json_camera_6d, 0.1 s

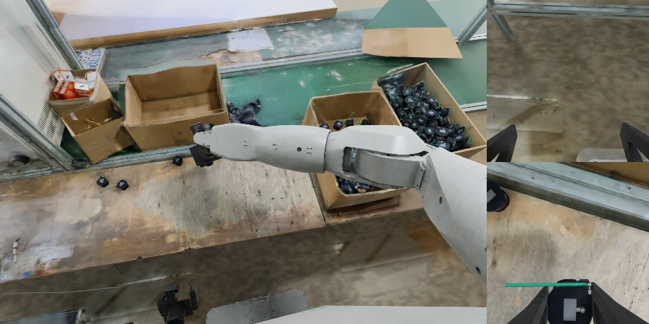R -129 -14 863, -15 24 96, 89 -39 24, 34. L -244 502 928, -14 -21 97, 98 -19 10, 89. Base. Head -12 58. Camera 837, -1 -51 -86
{"right": {"position": [-0.129, -0.014, 0.863], "rotation": [-0.426, -0.892, 0.154, 0.892, -0.386, 0.235], "gripper": 0.034}, "left": {"position": [-0.244, 0.502, 0.928], "rotation": [-0.161, -0.958, -0.236, 0.977, -0.189, 0.099], "gripper": 0.089}, "base": [0.000, 0.000, 0.000], "head": [-0.211, 1.017]}

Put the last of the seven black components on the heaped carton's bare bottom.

{"right": {"position": [-0.127, -0.015, 0.864], "rotation": [-0.431, -0.889, 0.154, 0.890, -0.392, 0.232], "gripper": 0.000}, "left": {"position": [-0.245, 0.503, 0.928], "rotation": [-0.162, -0.958, -0.236, 0.977, -0.189, 0.100], "gripper": 0.089}, "base": [0.000, 0.000, 0.000], "head": [-0.211, 1.017]}
